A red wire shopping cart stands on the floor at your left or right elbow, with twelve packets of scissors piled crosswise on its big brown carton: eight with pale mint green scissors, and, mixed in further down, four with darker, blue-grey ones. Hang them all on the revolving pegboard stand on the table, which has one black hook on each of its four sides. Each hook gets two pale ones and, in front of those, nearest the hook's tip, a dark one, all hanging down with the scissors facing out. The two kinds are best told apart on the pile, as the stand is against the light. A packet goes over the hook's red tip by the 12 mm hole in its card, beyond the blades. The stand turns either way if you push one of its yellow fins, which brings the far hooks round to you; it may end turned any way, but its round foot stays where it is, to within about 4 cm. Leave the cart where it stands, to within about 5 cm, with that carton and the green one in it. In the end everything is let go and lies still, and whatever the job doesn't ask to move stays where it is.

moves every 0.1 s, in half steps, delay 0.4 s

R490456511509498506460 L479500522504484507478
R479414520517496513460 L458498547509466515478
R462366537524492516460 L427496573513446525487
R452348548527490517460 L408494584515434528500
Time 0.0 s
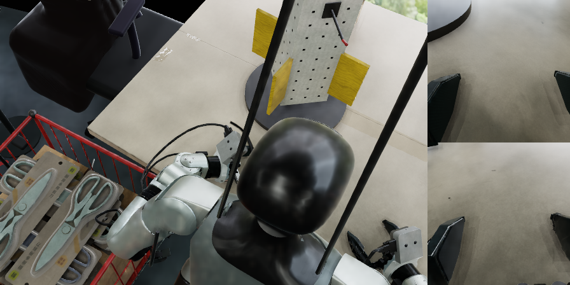C559 R576711327468532589595511530075e564685251 L528713362593532519525483405077e460690315

R431354568522488513463 L386496586514426531500
R418368581515488509479 L373496584514420531500
R402408597505488501500 L362494577512418530500
R391446606497490495500 L356494567508416528500
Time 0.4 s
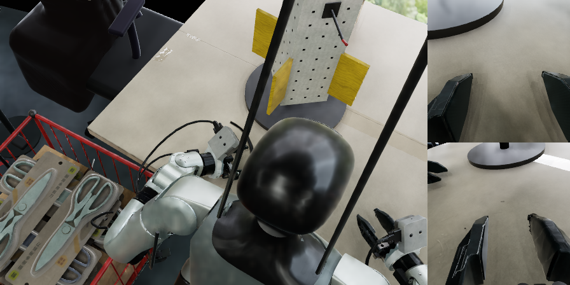C559 R572693333463519591593513535021e568686254 L519713371581540543550491414060e459690312

R395488609491494489500 L352492553506416525500
R402516604488498484500 L351490544505414520500
R420534596487502482500 L352490534505412516500
R437538592489506478500 L356490525505412511500
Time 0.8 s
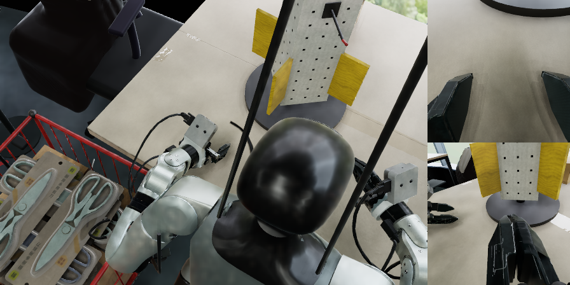C559 R558672351458507590591509541000e576688271 L497713385544548576584507447060e461691309

R467530588492504484500e487478574 L358488517501412506500
R490520588496504490500 L359490511499412503500
R504508580 L365486501499410498500
R505502574 L368486491498410497500
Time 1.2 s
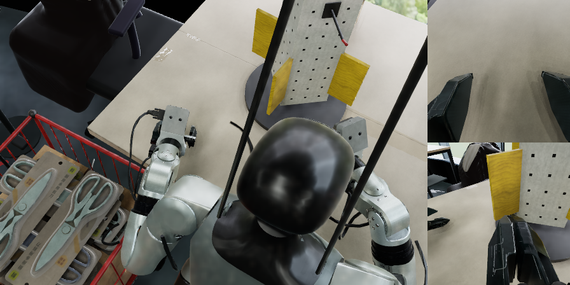C559 R542672368457514589590503543000e576688295 L474711392498547588599515494060e468695311

R495498557 L373484477498412492500
R488496545 L378484465495412489500
R473496533501506497500 L383480447498412485500
R462492530502508496500 L390480436498414482500
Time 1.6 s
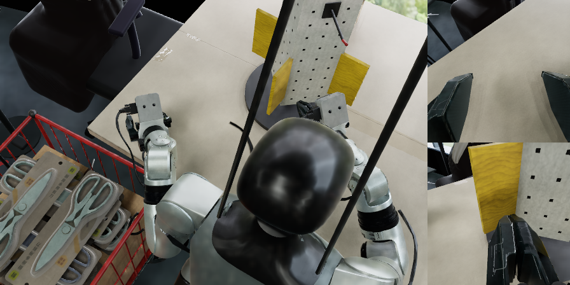C559 R541676382459518589591501541000e574685305 L453708396456545577589512544060e477699322

R448492541502516496500 L405486417500416481500
R442494554502520496500 L418486407501416478500
R438494575502524496500 L436492391503418477500
R445496590502526496500 L446492385504418476500
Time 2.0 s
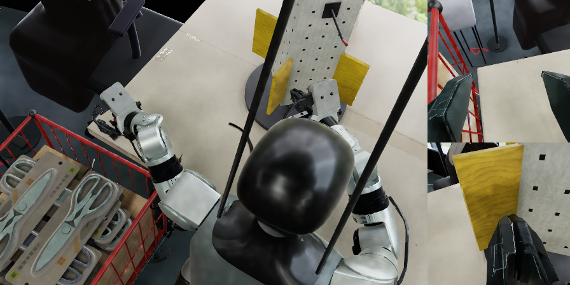C559 R536676388461518590592502540000e569683311 L433704389428551546556504583060e484696337

R462496596502528496500 L463498375504420476500
R478498595502528496500 L471494372507420477500
R497500577502524496500 L487496367507420477500
R507502557502518496500 L494494363509420476500
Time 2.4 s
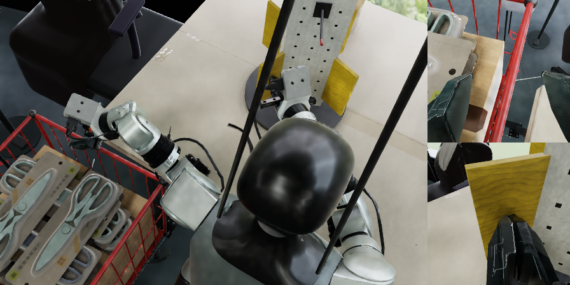C559 R525676400472519594596502528000e557678319 L421702372422562509509497600060e485690347

R499502503501510497500 L509496361510422475500
R497502460501506497500 L518498360510422475500
R477486425509494495500 L528498373509432476500
R467464412516486488500 L532496387508438479500
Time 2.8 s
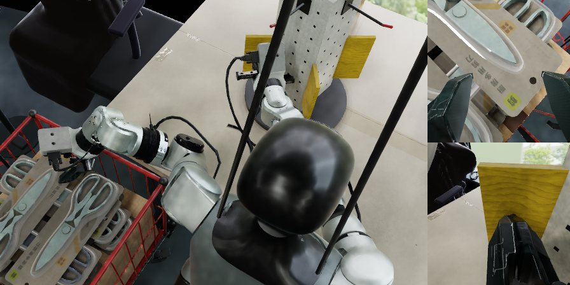C559 R521675413484519597599501516000e547670325 L417702349436573476459494591060e482683353

R478474391522466479500 L530494414507454484500
R490488377528446473500 L524492432505464490500
R498502351524436471500 L510490463502482496500
R485508333518434472500 L500488484500494500500
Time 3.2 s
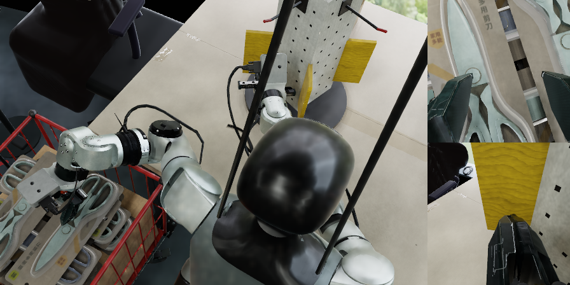C559 R523680404488521597599502512000e551677320 L421703325464584459422498563060e474676355

R516488350508456483500 L493486500e497484507
R556470377501482490500 L488484500496502505500e499484505
R594450443495514510500e532500445 L486482499494502506500
R615442493493536523500e502504485 L483480499495504508500
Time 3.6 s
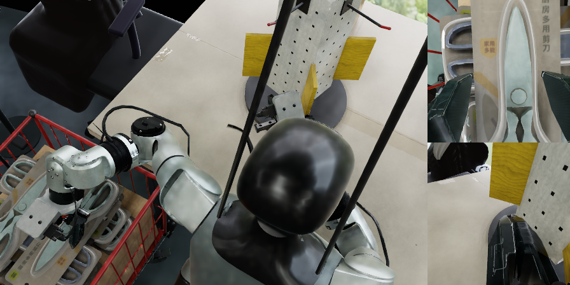C559 R528684381464516592591484539000e567687305 L426704317478588457413502549060e469672355

R609448518493542530500 L488486503499504505500
R604462514493538527500 L492490502
R562478506496522516500 L497496502
R530488503498510508500
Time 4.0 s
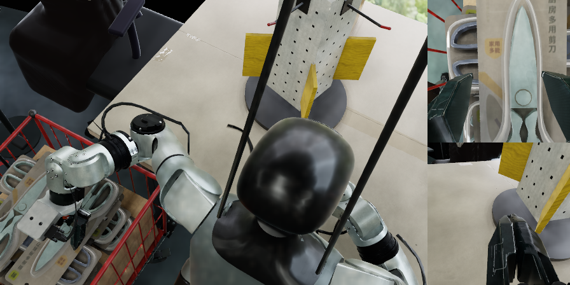C559 R541680367464519592591487538000e577688292 L426703316478587456413502548060e469671355

R508496502
R502494503
R500494504
R499494503
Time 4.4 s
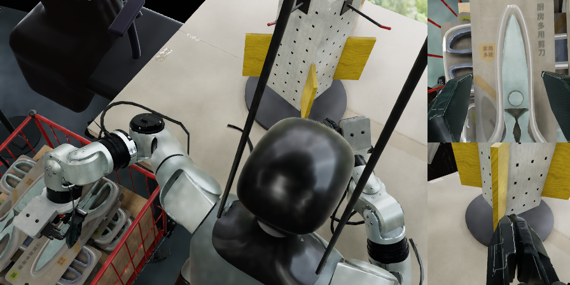C559 R554676368478519596597499523000e575689293 L424702317475586456413500550060e468671355

hold
hold
hold
hold
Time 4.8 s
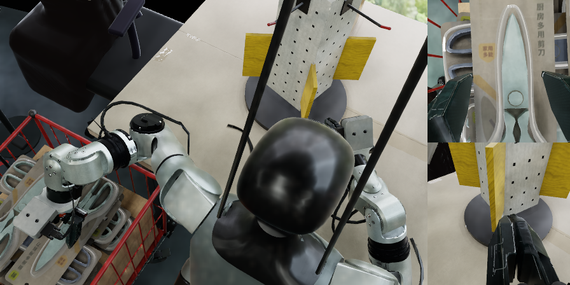C559 R554675369478518596597500523000e575689293 L424702317475586456413501550060e468671355

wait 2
L499502505
L497502511500498500500
L498504513
L499506510498496501500
L498510508
L500508507
L500512507500496500500
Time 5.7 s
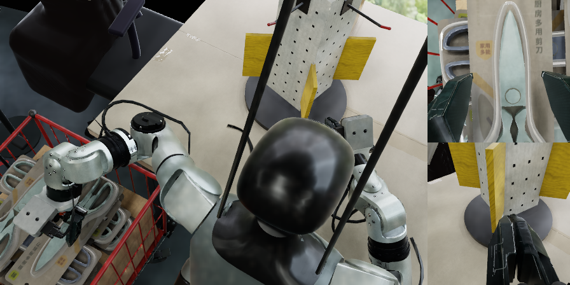C559 R554675369478518596597500523000e575689293 L424702318476587456413500549060e469671356

L501516506
L500514504
L502516503
L499516503
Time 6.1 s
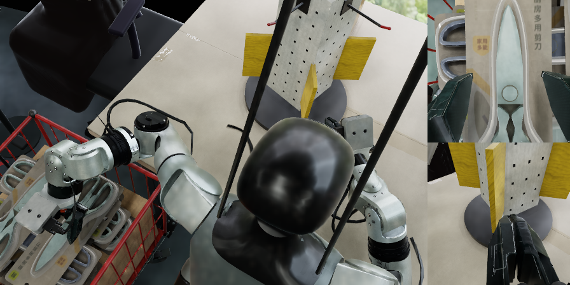C559 R554675369478518596597500523000e575689293 L424704319476586454412500547060e471671356

L499514503e502498503
L499514503
L503514498
L502514496
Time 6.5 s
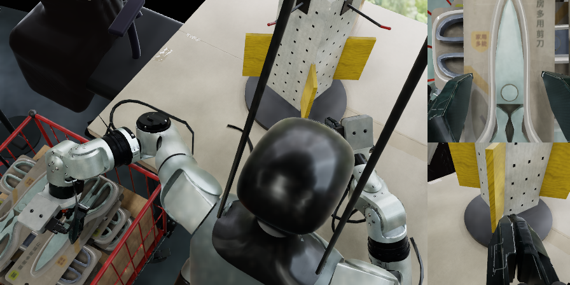C559 R554675369478518596597500523000e575689293 L424706320477586454411501546060e471672357

L502516496
L503516498
L503516498
L502516499
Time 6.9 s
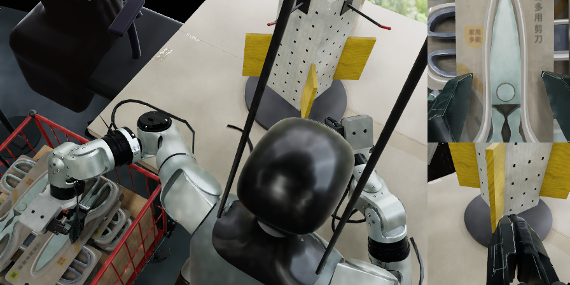C559 R554675369478518596597500523000e575689293 L424708321476586456412499547060e472672357

L500500500
L500500500500500500500
hold
hold
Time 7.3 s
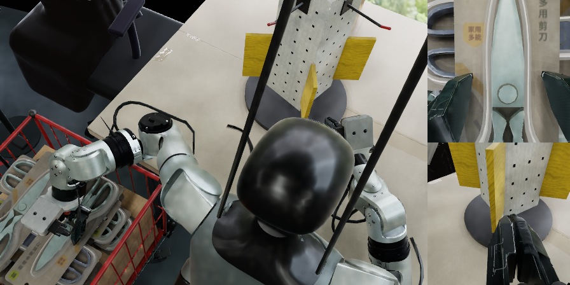C559 R554675369478518596597500523000e575689293 L424709320476586455411500546060e472672357

L502500499500500500460
L502500499500500500460
L502500499500500500460
L502500499500500500463
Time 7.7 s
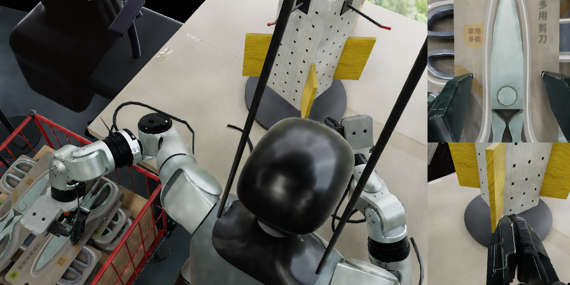C559 R554675369478518596597500523000e575689293 L423709320476586455411500546053e472673356

L502500499500500500463
L500500500500500500463
L500476500
L500452500
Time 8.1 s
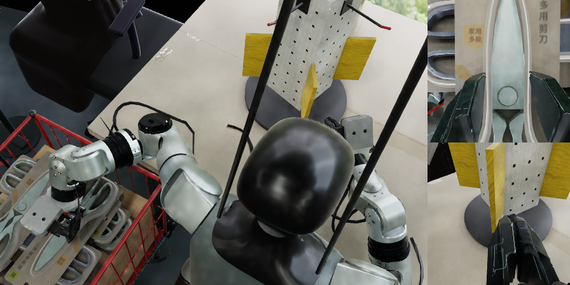C559 R554675369478518596597500523000e575689293 L423709320476586455411499546038e472673357

L499456498
L498474497
L499492498
L499496498
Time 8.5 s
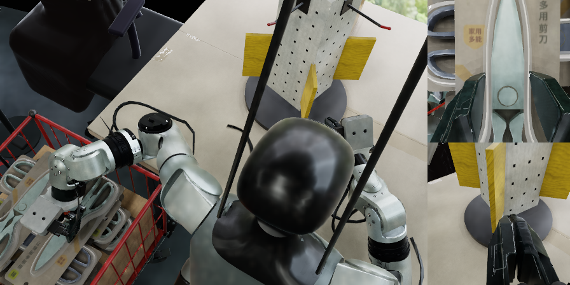C559 R554675369478518596597500523000e575689293 L424706321476586456412499547038e472672357

hold
hold
hold
hold
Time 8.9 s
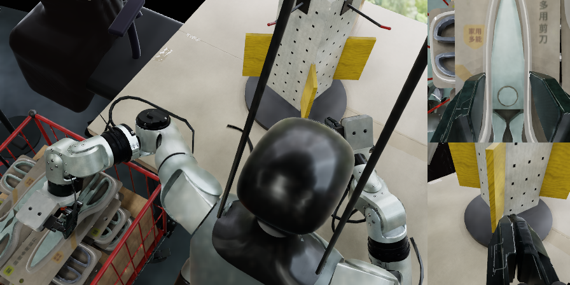C559 R554675369478518596597500523000e575689293 L423704320475586455412499547038e471670357

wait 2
L490482518499506510490
L483464534498514520490
L474436558499526536490
L470418574501532544490
L472398597503542555490
L477384608504546561490
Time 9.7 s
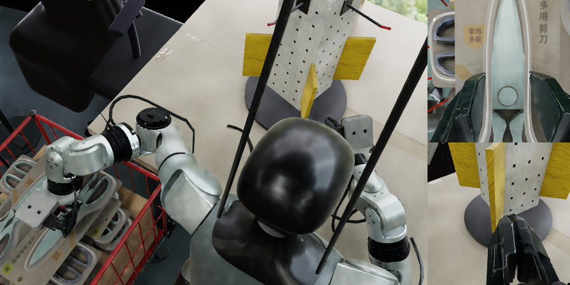C559 R554675369478518596597500523000e575689293 L422700323468584456414494551038e474670358

L491380616505550565490
L499376618507550566490
L517380621507552566490
L529380621509552565490
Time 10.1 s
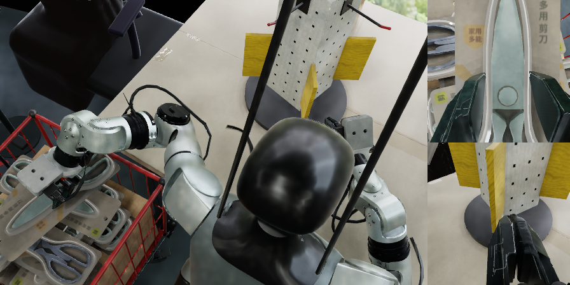C559 R554675369478518596597500523000e575689293 L419686336440572464430475567038e481671360

L545388620509554565490
L556390618512556565490
L571398616514558564490
L580402613514558562490
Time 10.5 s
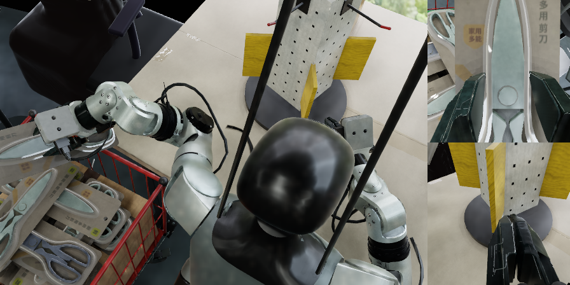C559 R554675369478518596597500523000e575689293 L421663358408539492472451583038e489675359

L595414606515560559490
L604420601517560558490
L615434592517562555490
L620442581518564552490
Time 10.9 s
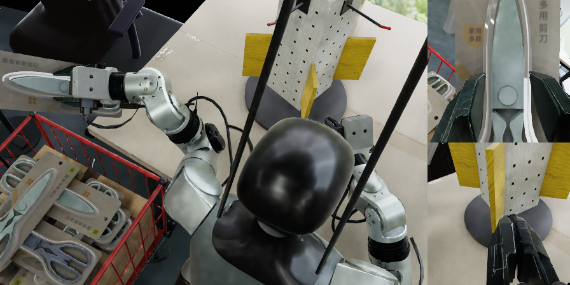C559 R554675369478518596597500523000e575689293 L431648376402506521514446583038e492681356

L629462573516566549490
L634470561518568545490
L638490545518570538490
L638500531518572533490
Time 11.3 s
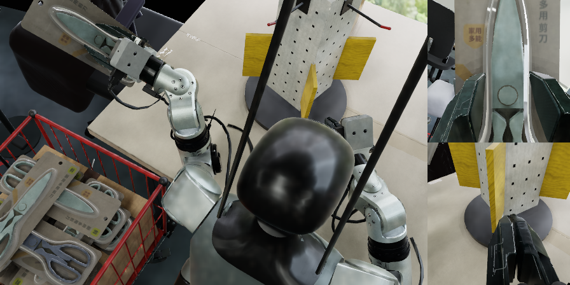C559 R554675369478518596597500523000e575689293 L450635392421471553560454565038e491688350

L637520510517576527490
L634530493516578523490
L625546471512578516490
L618550456511578514490
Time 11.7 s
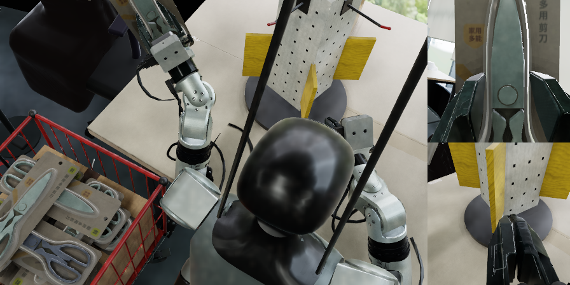C559 R554675369478518596597500523000e575689293 L476634403461449577592472529038e487694342

L603558439507578512490
L593560429507576512490
L570554427505568509490
L555546429505560509490
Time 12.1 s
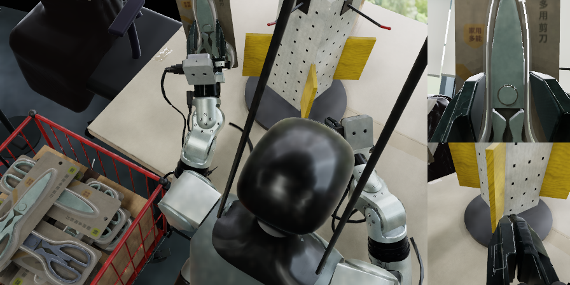C559 R554675369478518596597500523000e575689293 L502644400510445583597487480038e482699329

L534532444505546509490
L518520456506534506490
L501502478505516501490
L490492492505504497490
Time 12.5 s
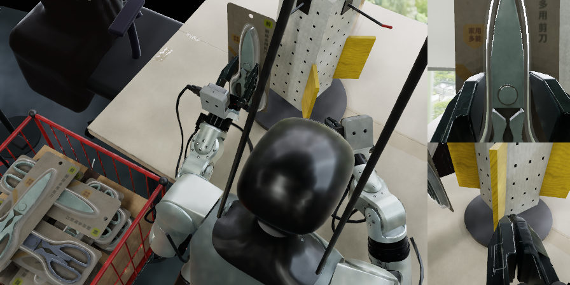C559 R554675369478518596597500523000e575689293 L520658388550449570579494439038e476699318

L483484503505496497490
L482484504505494497490
L482484504505494497490
L480484505505494497490
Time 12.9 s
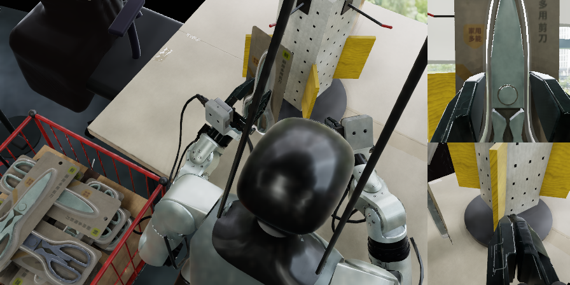C559 R554675369478518596597500523000e575689293 L524663381564451560567497426038e473698314

L484486505505494497490
L489490502
L496494500
L497496499
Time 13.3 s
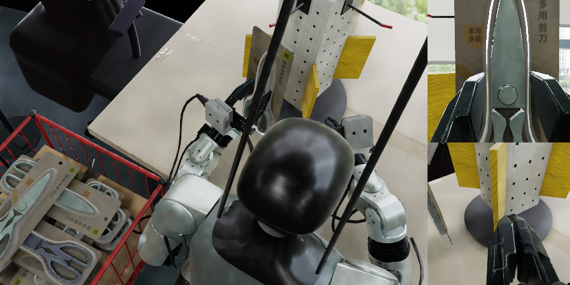C559 R554675369478518596597500523000e575689293 L523662382563451560568498427038e473698315

hold
hold
hold
hold
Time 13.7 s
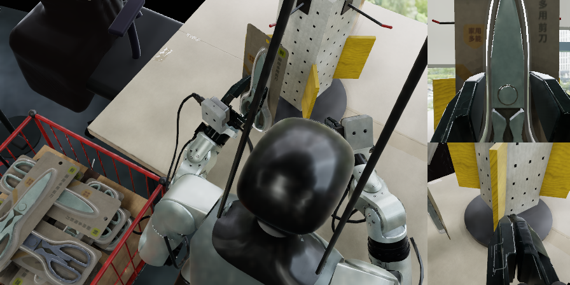C559 R554675369478518596597500523000e575689293 L522661382562449560569498428038e473698315

L500494504
L501488506
L500490507
L498490508
L499490510
L501490509
L501494513
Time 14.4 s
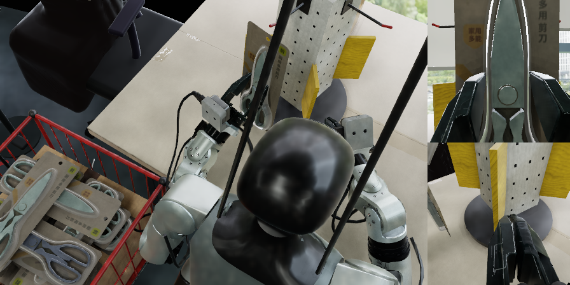C559 R554675369478518596597500523000e575689293 L522659382562449560569499428038e473698316

L502494515
L501496513
L503506517
L504510518
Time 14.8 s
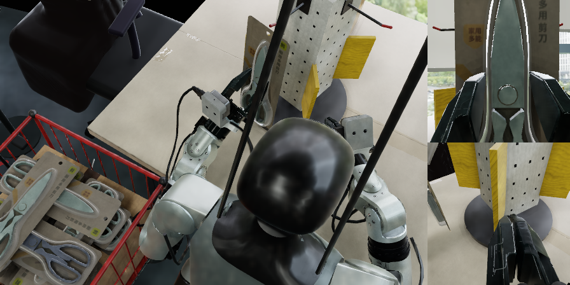C559 R554675369478518596597500523000e575689293 L522657384562448559569499427038e473698318

L505510516
L507510515
L507510515
L508508514
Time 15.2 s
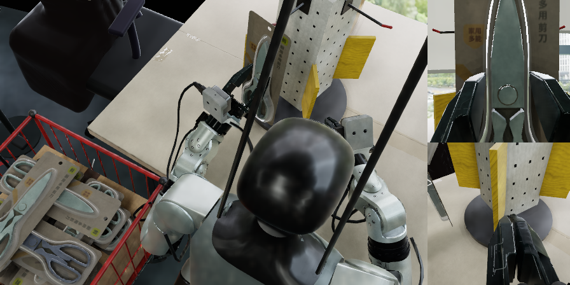C559 R554675369478518596597500523000e575689293 L523656386561448559569498427038e473698320

L510510513
L513510511
L512510509
L513510511
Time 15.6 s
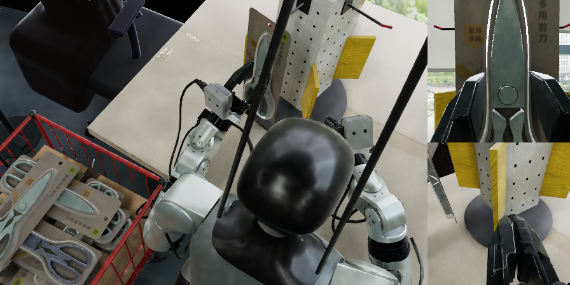C559 R554675369478518596597500523000e575689293 L524657388561448560569497428038e475699322

L512510512
L512510512
L513508511498498501490
L514506512
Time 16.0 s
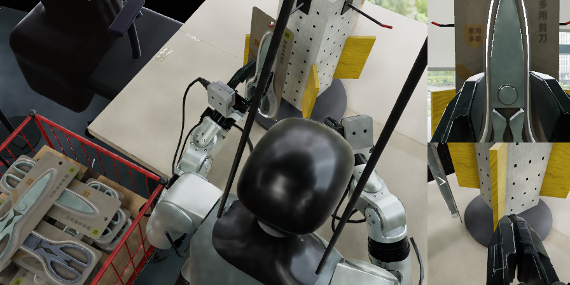C559 R554675369478518596597500523000e575689293 L525658389561448560569497428038e476699323

L514506512
L514506515
L514506515
L514506515
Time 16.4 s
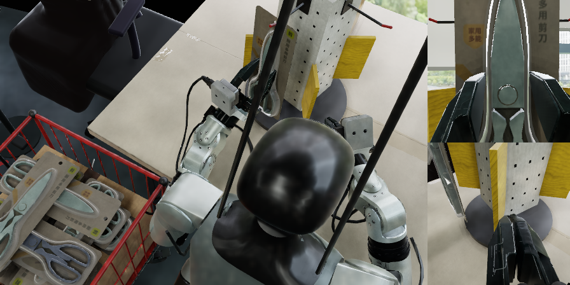C559 R554675369478518596597500523000e575689293 L527658391561448560569497428038e477699325

L514506515498498501490
L517506516
L516506514
L514504512498498501490
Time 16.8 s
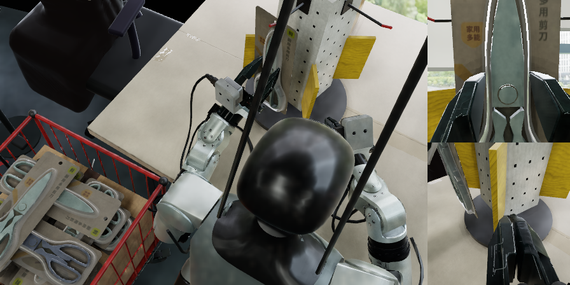C559 R554675369478518596597500523000e575689293 L529659393561448560569498428038e480699326

L514504512
L514502512
L516504514
L516504514499498503490
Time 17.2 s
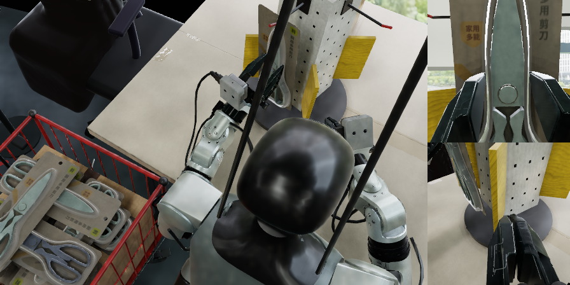C559 R554675369478518596597500523000e575689293 L531659395560448561570497429038e481699328

L511504510
L508504505
L505502501
L505502501
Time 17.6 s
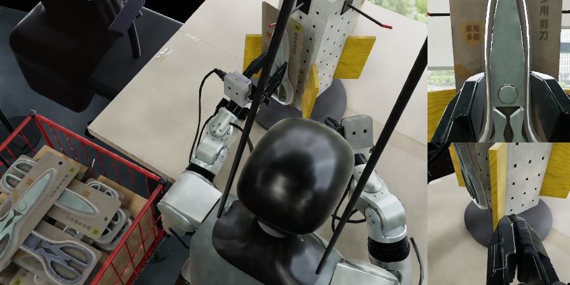C559 R554675369478518596597500523000e575689293 L533659397560449562571498429038e483699330

L505502501
L505502501
L504502502
hold
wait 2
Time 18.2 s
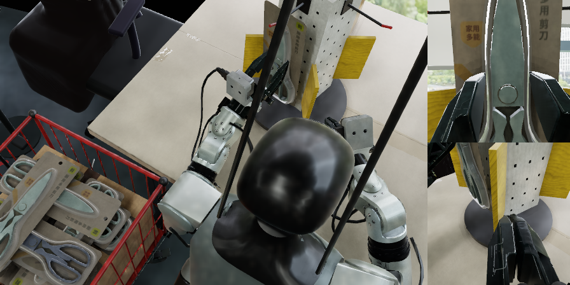C559 R554675369478518596597500523000e575689293 L533659397560449562571498430038e483699330

hold
L491500489
L482500478
L471500464
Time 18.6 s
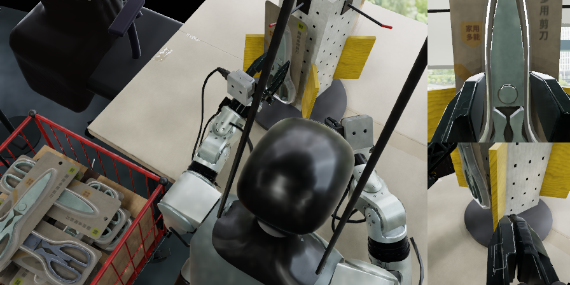C559 R554675369478518596597500523000e575689293 L534659397560449562571498430038e483699330

L464496456
L458498451
L459498448
L464500452
L469504458
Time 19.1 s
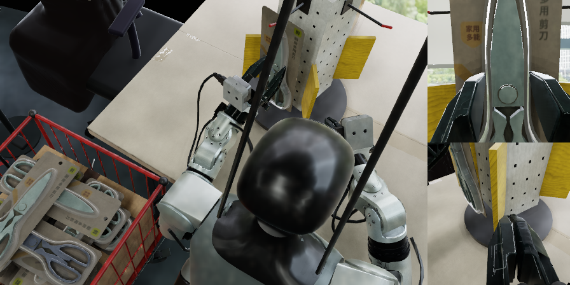C559 R554675369478518596597500523000e575689293 L530660393560450562572499430038e480699325

L475508466
L479510473
L487512487
L492516495492500502490
